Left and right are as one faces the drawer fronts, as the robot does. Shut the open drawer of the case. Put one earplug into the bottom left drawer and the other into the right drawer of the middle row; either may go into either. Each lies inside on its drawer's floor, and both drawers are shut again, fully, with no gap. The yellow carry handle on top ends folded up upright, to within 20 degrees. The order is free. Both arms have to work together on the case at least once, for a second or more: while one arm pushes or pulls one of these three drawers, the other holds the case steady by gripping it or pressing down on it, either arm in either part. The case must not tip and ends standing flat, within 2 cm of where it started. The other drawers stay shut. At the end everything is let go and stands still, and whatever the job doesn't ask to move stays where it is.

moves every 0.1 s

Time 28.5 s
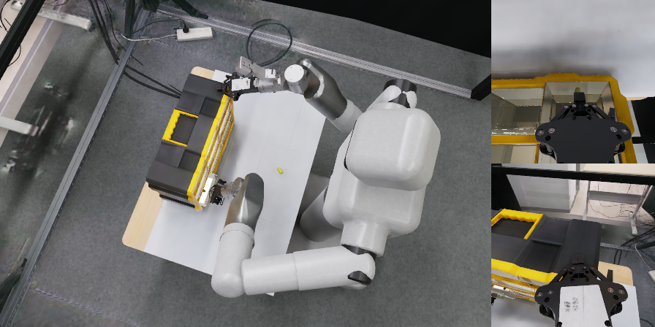C573 R477777397405531505505499600000e602801372 L469843324453587515469500405000e496738250

R500506500 L478499508
R500506500 L485499506
R501506500 L493500504
R501506500 L497500502
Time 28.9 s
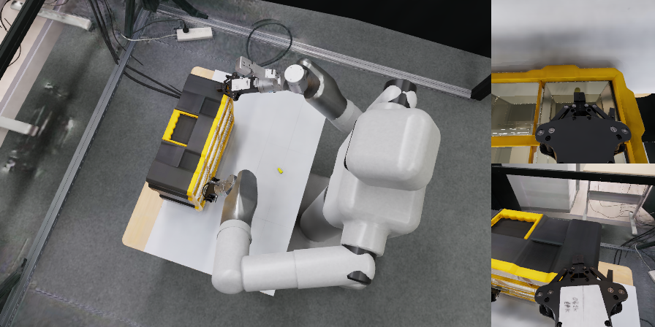C573 R477777397405531505505499600000e603801372 L465844326452587515469499405000e496738252

R501506500 L498499502
R501506500 L498498502
R501506500 L498498501
R501506500 L498498501
R501506500 L498499502
R501506500 L498499502
R509497497508498504524 L511490489502500500500
R518488495517496510524 L524482477504499499500
R524493491524497510518 L524477461503498497540
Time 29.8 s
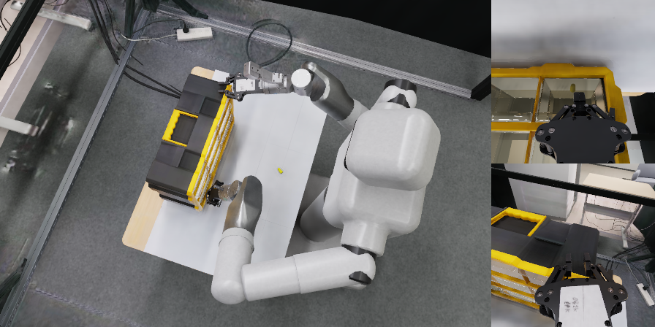C573 R480775396403523506503488599020e609800372 L468840322452586517470502405000e497736246

R525503490526498508500 L517473454503499497540
R523510487526498507500 L505470451504498498540
R522513489527498508500 L501471451504498498540
R518519487527499505500 L499470451503498498528e536489435
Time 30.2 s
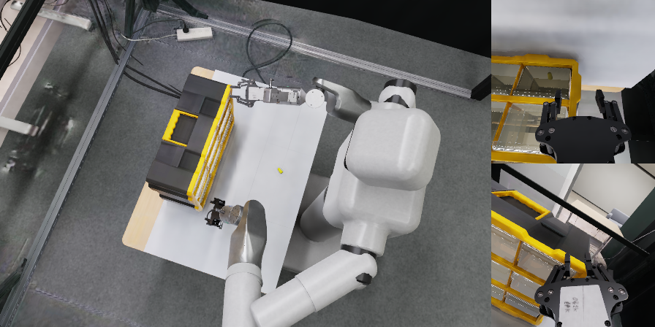C573 R490776393401504511507446584023e631794374 L471827301454586521471508405060e505726221

R515526488527502501500 L499470451503498498515e545494436
R508530486527503498500 L499474458504497498500
R502536486526505496500 L499478466504498499500
R498538486526506496500 L501488482
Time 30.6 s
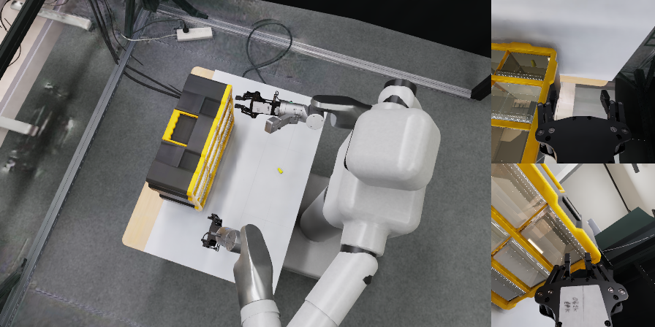C573 R493788389402500519511416554023e637791375 L470817286455586524474513404069e520725202

R496538486526506496500 L502496494
R495536487527506496500 L504500501
R495535487527506496500 L504501500
R495534487525505497500 L504502500
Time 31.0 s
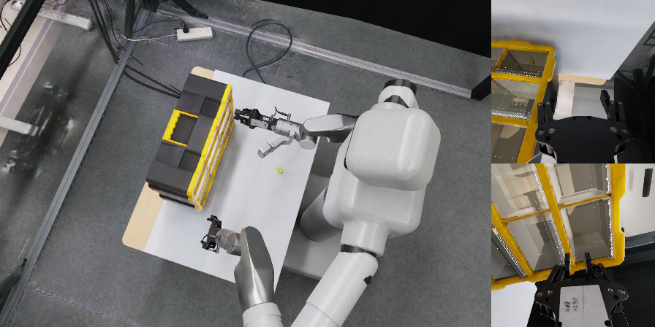C573 R492803384404495528509401514023e634793374 L470816285455586524474513404069e522725201

R495532488523505497500 L504502500
R496519493513503498500 L502501500
R497505496
R498497500
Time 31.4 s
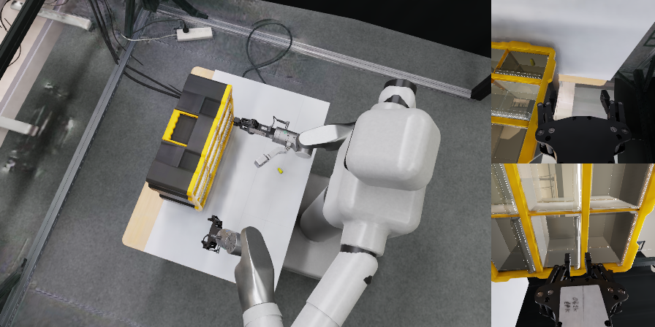C573 R492810382405493530506400498023e631795373 L471817285455586524474513404069e522725201

R498497500
R498497500
R499498500
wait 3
R491499503
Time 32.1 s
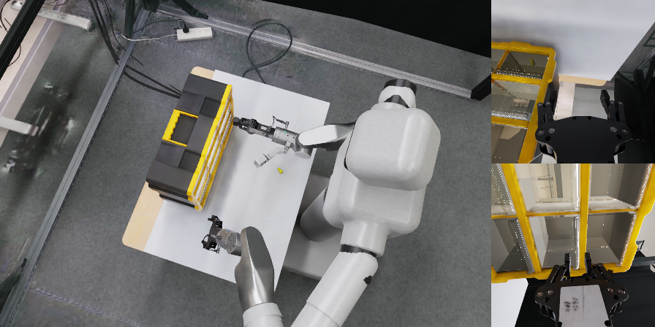C573 R491809382405493530507400498023e630795373 L471817285455586524474514404069e522725201

R483499506500501501500
R482499507
R485500506
R490500504
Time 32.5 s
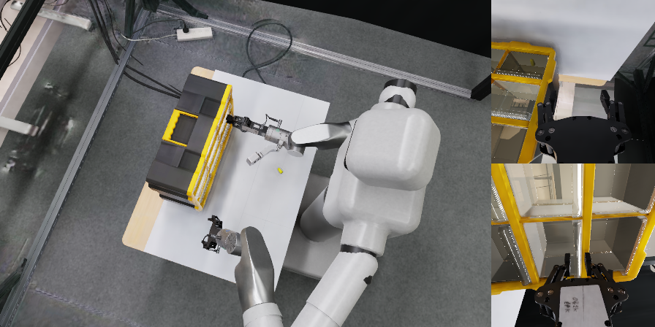C573 R485809384405492531508400498023e624797373 L471817285455586524474514404069e522725201

R493499503500500501500
R497500502
hold
hold
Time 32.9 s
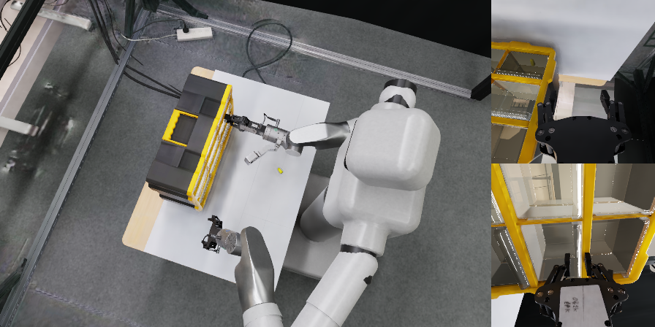C573 R483809385405491531509400498023e623798373 L471817285455586524474514404069e522725201

hold
R499501501500500500496
hold
R499501500500500500478
R499500500500500500480
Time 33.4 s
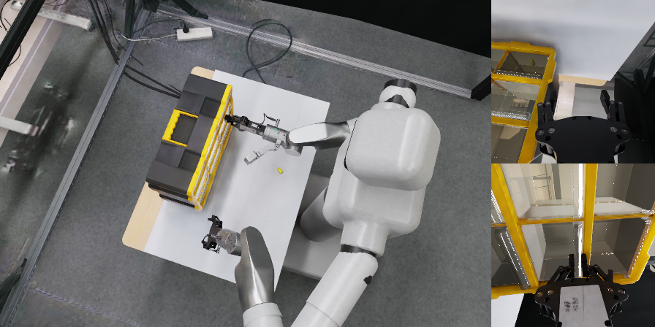C573 R483809385405491531508400498010e623798373 L471817285455586524474514404069e522725201

R499500500500500500490
R499500500500500500491
R514500495500500500491
R529499490500500500491
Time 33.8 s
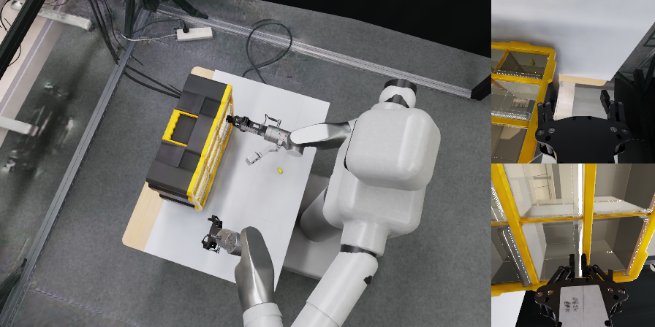C573 R486809384405491531508400498009e626797373 L471817285455586524474514404069e522725201

R539500487
R541500486
R537500488
R532500489
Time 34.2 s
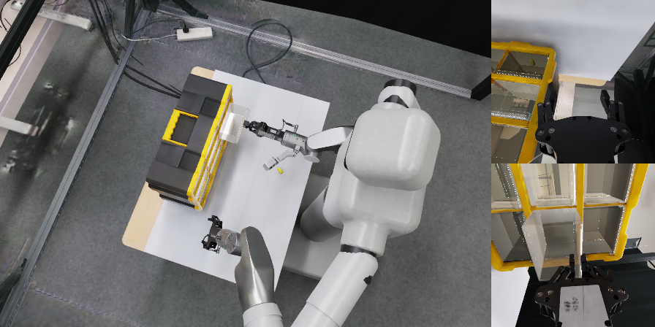C573 R500809379405491531509400498009e637792372 L471817285455586524474514404069e522725201

R524500492
R518500494
R511499496
R507499497
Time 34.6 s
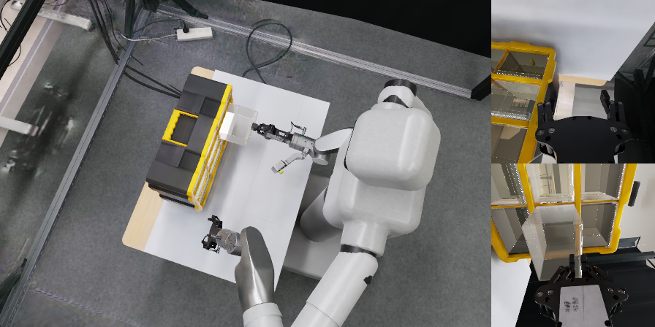C573 R507809377405491531508400498009e643789372 L471817285455586524474514404069e522725201

R504499499
R502499499
hold
hold
R501499499500500500523
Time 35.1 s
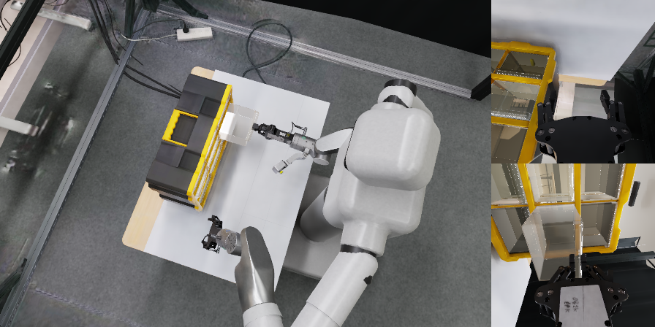C573 R507809377405492531508400498010e644788372 L471817285455586524474514404069e522725201

R501499499500500500523
R513509494502496491519
R525520489504492482505
R526521486504489477500
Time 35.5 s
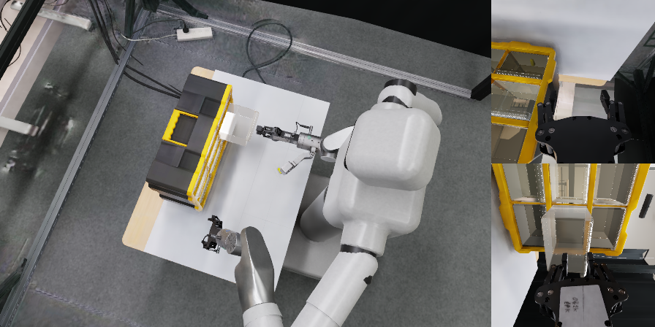C573 R513814374403507524491401494031e648783378 L471817285455586524474514404069e522725201

R520518486504489476500
R516516486505489476500
R515517485505488476500
R514516485504488476500
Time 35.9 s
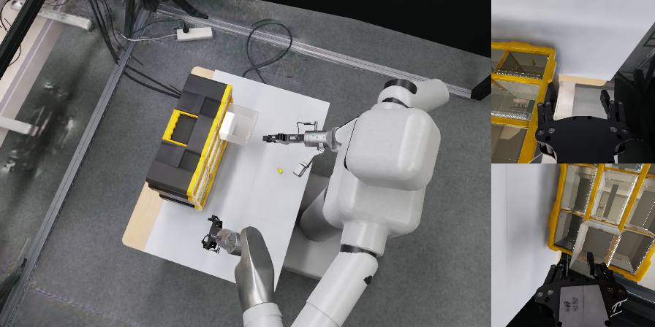C573 R519822369408537512462409485031e651775390 L471817285455586524474514404069e522725201

R513515485505489476500
R511513486505489477500
R510513486504488478500
R510513487505489478500
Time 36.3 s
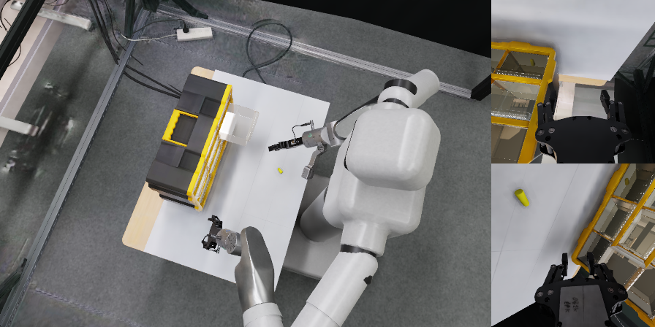C573 R527831362430571501432433469031e643776399 L471817285455586524474514404069e522725201

R510514488505489477500
R508513486504489478500
R506512487505489479500
R507514486505489477500
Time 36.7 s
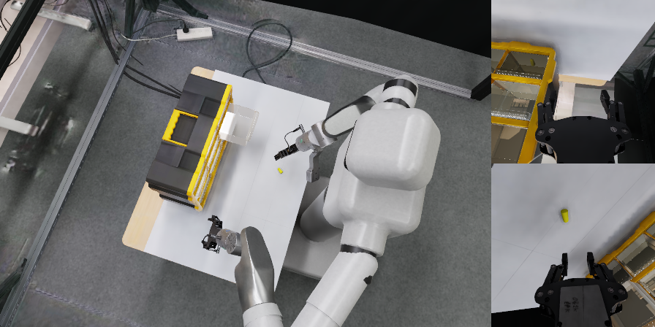C573 R534839356460592496419463454031e627783402 L471817285455586524474514404069e522725201

R507514486504489477500
R506515495508488478500e373446566
R511519501510487475500e373438543
R507514511510491481500e409451524
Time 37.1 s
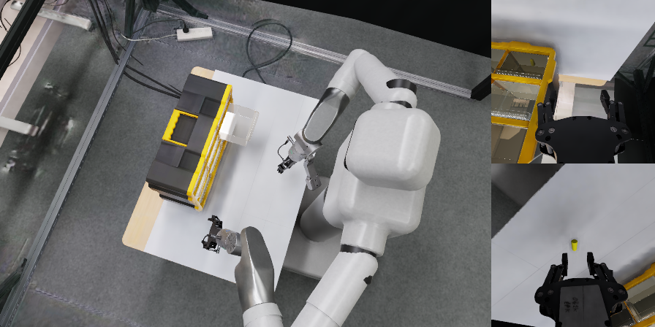C573 R539844348487599494420486442031e594774418 L471817285455586524474514404069e522725201

R500507518510496490500e445466513
R491500514506499500500
R498500502
hold
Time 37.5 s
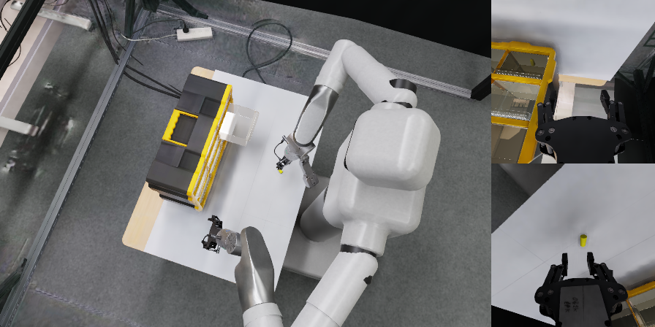C573 R538845352491600500420493440031e582767420 L471817285455586524474514404069e522725201

hold
R496512497
R492525494
R495527493
R497523494e484499494
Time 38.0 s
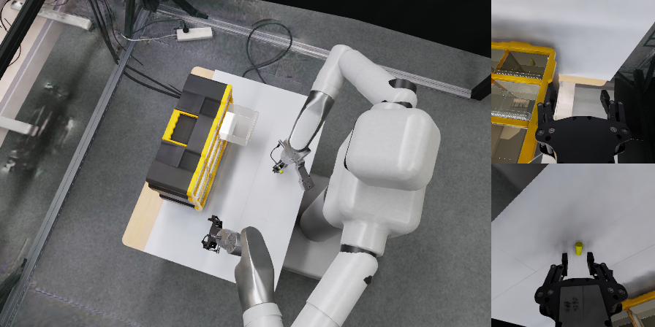C573 R536853350491600500420493440031e580770417 L471817285455586524474514404069e522725201

R498515495e482493497
R496508500
R498503500
hold
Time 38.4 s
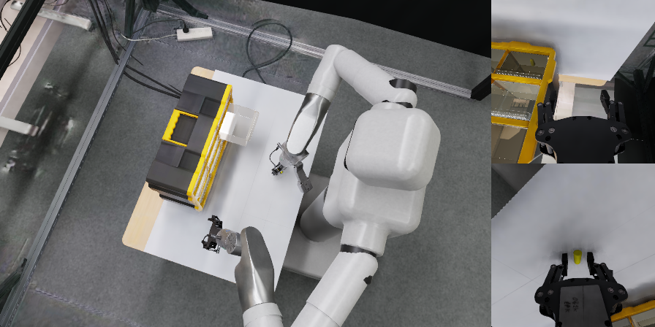C573 R535857349491600500420493440031e576769417 L471817285455586524474514404069e522725201

hold
hold
R500500498500500500488
R501501497500500500488
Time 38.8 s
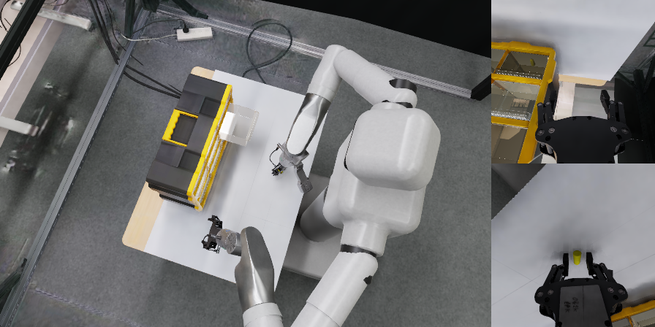C573 R535857349491600500420493440024e576768417 L471817285455586524474514404069e522725201

R501502498500500500479
R501502500500500500485e490491501
R501502500500500500492e487488502
R497500502
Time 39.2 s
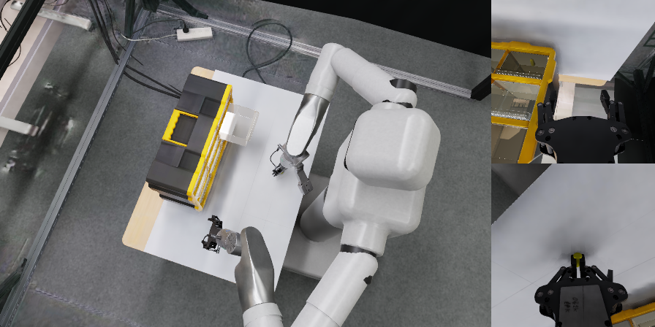C573 R535857348491600500420493440004e573766417 L471817285455586524474514404069e522725201

R496481503501498500500
R496463504
R489452509501494502500
R485451515502490502500e491458515
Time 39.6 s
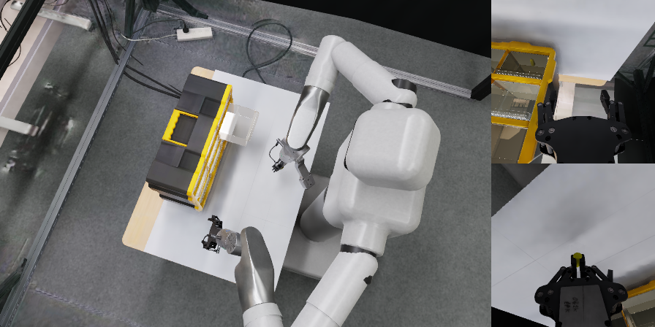C573 R534844351492600501425495435004e571758420 L471817285455586524474514404069e522725201

R482450518502489502500e491453515
R479450521503488504500
R482450521503489503500
R482450519503489503500
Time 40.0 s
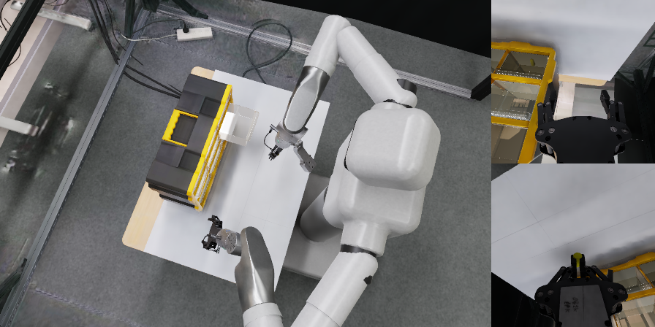C573 R528824358490600502437496422004e571743425 L471817285455586524474514404069e522725201

R480450519503489503500e504459508
R480451519503489503500e505457507
R471458525503488504500
R466466529503488503500
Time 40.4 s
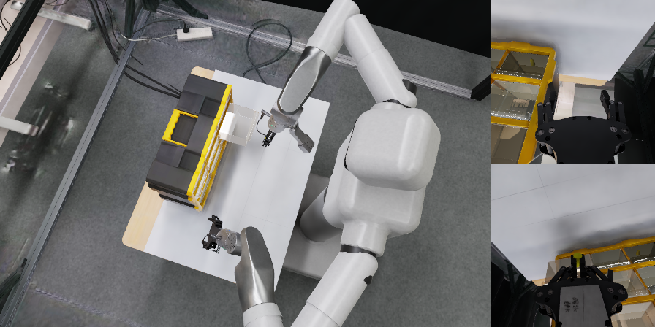C573 R521808364488599503452497413004e572730428 L471817285455586524474514404069e522725201

R459480531503489503500
R455490531503490503500e494481497
R461498527503492501500e491481495
R467499524503493501500
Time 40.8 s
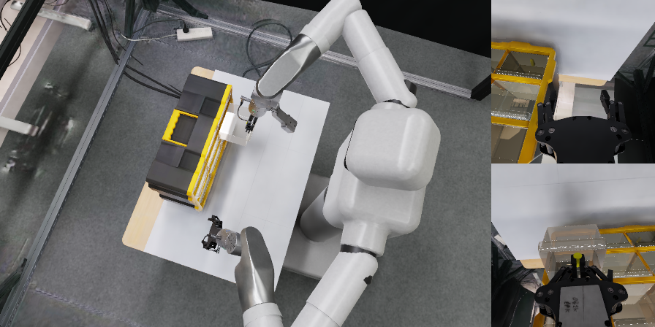C573 R503803377484599505468499405004e571724427 L471817285455586524474514404069e522725201

R482500513501496501500
R495500504
hold
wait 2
R497518502501501500500
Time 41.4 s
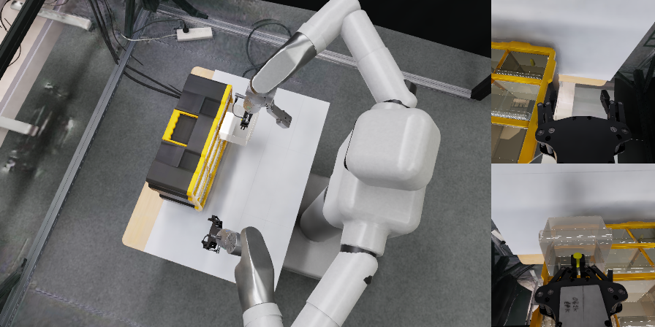C573 R500804379483598505469500405004e570724426 L471817285455586524474514404069e522725201

R494535504
R497545503
R497544502e488511494
R498536501e489507494
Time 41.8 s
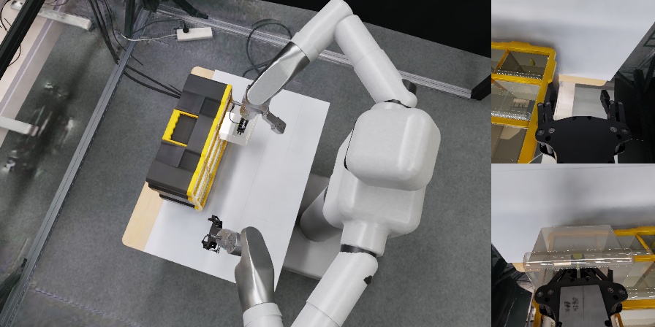C573 R497818380483598505469499405004e566728425 L471817285455586524474514404069e522725201

R499528502
R499518501
R500512500
R500505500
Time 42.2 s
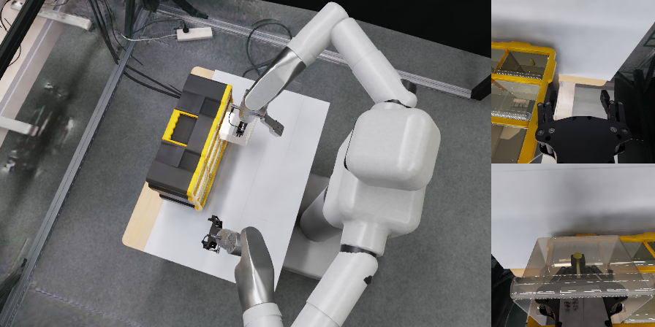C573 R497826380484598506469500405004e564731424 L471817285455586524474514404069e522725201

R501503500
hold
hold
hold
R500501500500500500518
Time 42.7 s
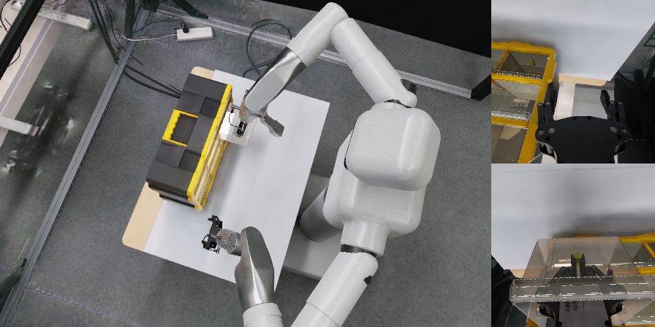C573 R497826380484598506469500405007e564731423 L471817285455586524474514404069e522725201

R500500500500500500518
R500500500500500500513
hold
R503480499
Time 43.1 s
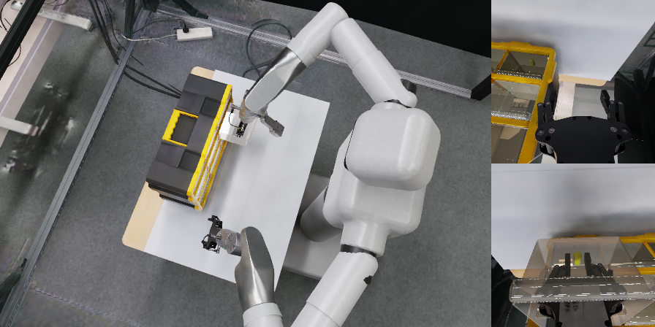C573 R497827380484598506469500405022e564731423 L471817285455586524474514404069e522725201

R506460497
R506445496
R508442496e514467505
R521459492502500507477e523473509
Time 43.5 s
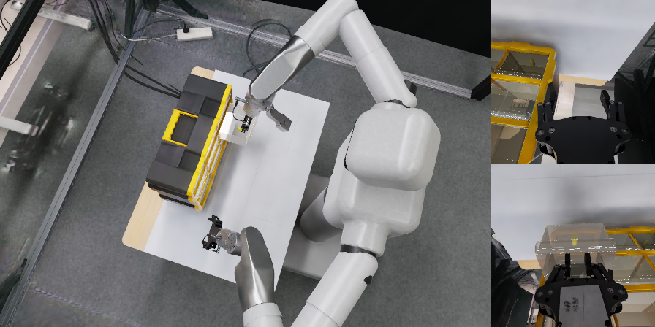C573 R502807378483598506468500405017e570722426 L471817285455586524474514404069e522725201

R533475490505500512477
R541505488505499513487
R534523489505498515500
R521540493503498512500
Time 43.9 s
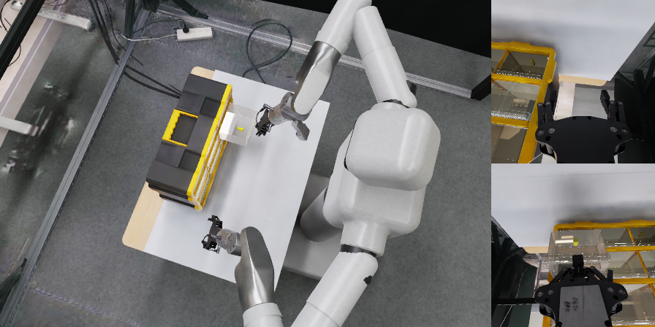C573 R512807375463592513468501405000e578722430 L471817285455586524474514404069e522725201

R506546497503499510500e489517497
R488533505502500505500e483508494
R476518509
R462504514501501501500
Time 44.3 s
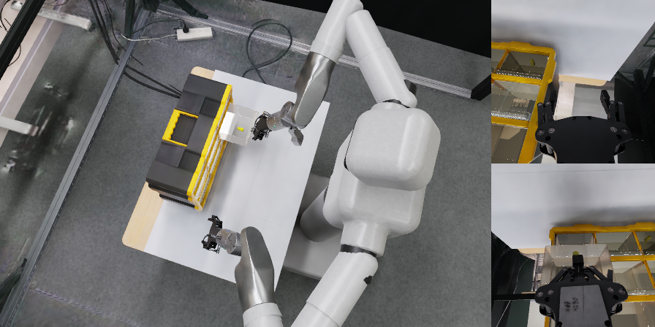C573 R506820377455588515469500405000e573726428 L471817285455586524474514404069e522725201

R460500514501501502500
R460499513
R461499513501500502500
R466499511
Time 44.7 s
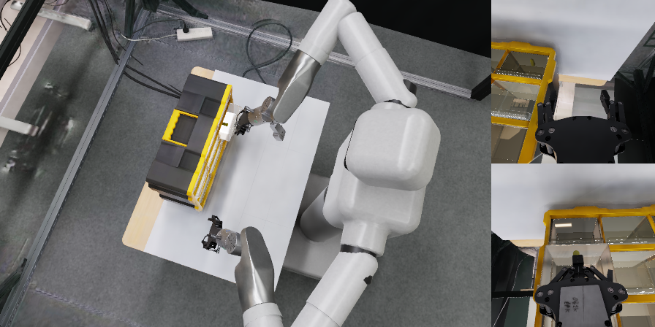C573 R491820382453587516469500405000e568726426 L471817285455586524474514404069e522725201

R470499510
R478499507
R484498505
R492499502e499505500
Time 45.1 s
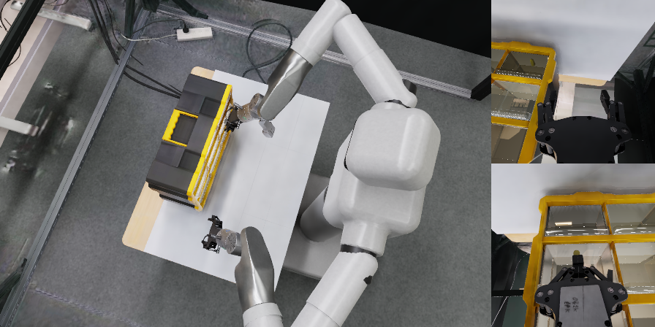C573 R483820385453587516469501405000e565726424 L471817285455586524474514404069e522725201

R496499501e501505501
hold
R499498501
R499498501
R498498502
R499498501
R499499501
R514489496499502501500
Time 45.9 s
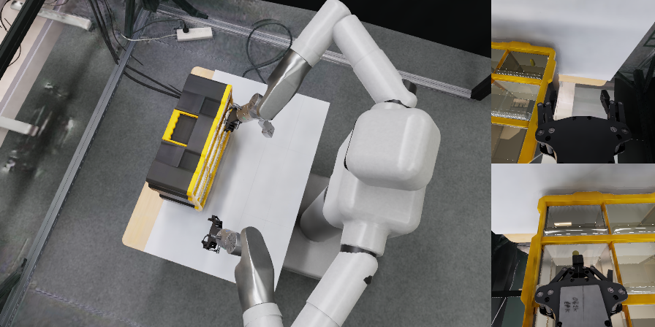C573 R484820385453587516468500405000e566727424 L471817285455586524474514404069e522725201

R530479491498503501500
R530468487494508502536
R522460489491514504536
R509451491489519505528
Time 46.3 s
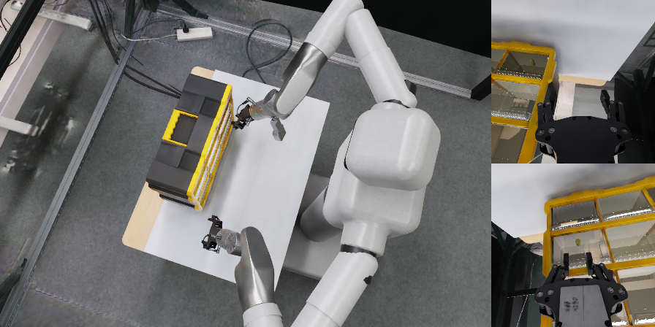C573 R493806382452586517452490413030e573724428 L471817285455586524474514404069e522725201

R501448493487522506509
R495446494487522507500
R496448495487522506500
R492453494487522506500
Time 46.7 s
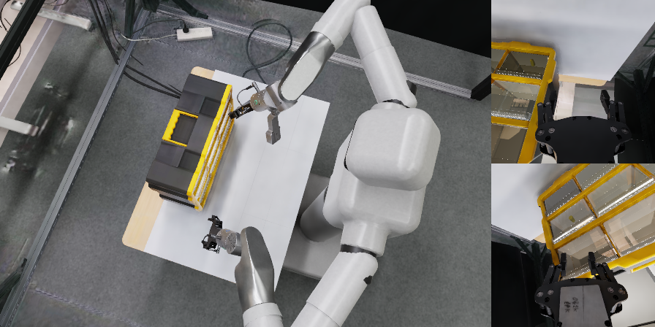C573 R492785380451586517427471438035e576719429 L471817285455586524474514404069e522725201

R488457493487522507500
R479464491487522504500e483477488
R472469489487522502500e475473482
R459476488489522500500
